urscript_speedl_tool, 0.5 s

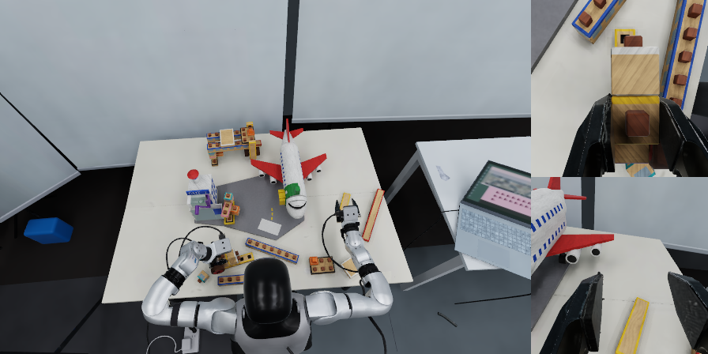R 285 972 478, -2 11 99, 98 -17 4, 52. L -176 1038 288, 49 86 14, 29 -1 -96, 31. Camera 1153, -2 85 52, 100 2 0

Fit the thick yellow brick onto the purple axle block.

speedl(in_tool([-0.111, 0.016, 0.031, -0.35, -0.46, 0.32]), a=5) # right
rq_move(90) # right
speedl(in_tool([0.000, 0.000, 0.000, 0.00, 0.00, 0.00]), a=5) # left
rq_move(195) # left
